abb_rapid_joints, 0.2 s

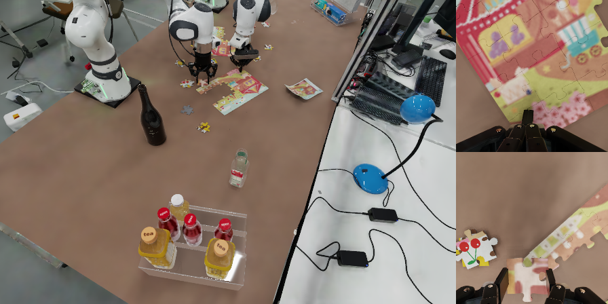R joints 29 8 7 -151 0 158 -79, 344 -281 48, -1 -2 -100, 90 43 -2, 51. L joints -43 56 -14 -74 17 128 -8, 455 -57 15, 0 1 -100, -79 -61 -1, 0. Camera 851 -1140 873, -20 53 -82, 90 44 6
T_ROB_R: MoveAbsJ [28.5,8.1,6.8,-150.8,-0.4,158.5,-79.4], vmax, fine, tool0;
T_ROB_R: g_MoveTo 50.5;
T_ROB_L: MoveAbsJ [-43.4,56.0,-13.8,-74.4,16.5,128.4,-7.9], vmax, fine, tool0;
T_ROB_L: g_MoveTo 0.0;

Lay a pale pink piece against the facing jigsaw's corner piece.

T_ROB_R: MoveAbsJ [22.9,8.7,8.4,-148.6,-1.2,157.0,-108.2], vmax, fine, tool0;
T_ROB_R: g_MoveTo 10.6;
T_ROB_L: MoveAbsJ [-43.4,56.7,-13.5,-75.2,16.8,130.0,-8.3], vmax, fine, tool0;
